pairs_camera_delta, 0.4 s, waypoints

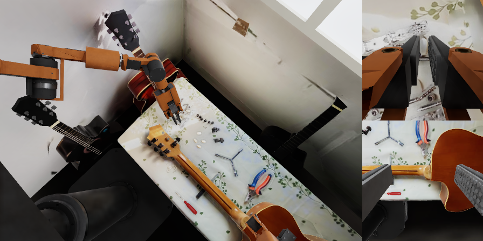R 230 297 615, 16 5 99, 71 69 -15, 72. L -18 -1 989, 25 61 75, -86 49 -12, 10. Camera 979, 0 -24 -97

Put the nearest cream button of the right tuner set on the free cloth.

R: rotation rx=+0.1 ry=+0.1 rz=+0.0 | L: position x=+1 y=-2 z=-10 grip=-4
